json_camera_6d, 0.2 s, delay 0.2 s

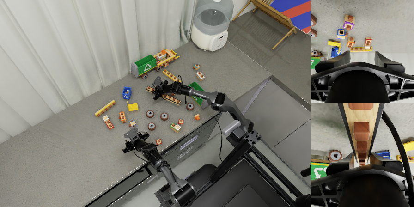R 0 -88 1485, -63 7 78, -49 74 -46, 31. L -135 201 1229, -46 -16 87, -80 51 -33, 52. Camera 1302, 0 -52 -85
{"right": {"position": [0.000, -0.088, 1.485], "rotation": [0.606, 0.669, 0.430, -0.488, 0.740, -0.463], "gripper": 0.031}, "left": {"position": [-0.135, 0.201, 1.229], "rotation": [0.393, 0.846, 0.360, -0.797, 0.508, -0.325], "gripper": 0.052}}

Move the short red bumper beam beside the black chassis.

{"right": {"position": [0.058, -0.133, 1.473], "rotation": [0.577, 0.714, 0.395, -0.566, 0.699, -0.437], "gripper": 0.000}, "left": {"position": [-0.183, 0.180, 1.276], "rotation": [0.338, 0.835, 0.433, -0.805, 0.495, -0.327], "gripper": 0.051}}
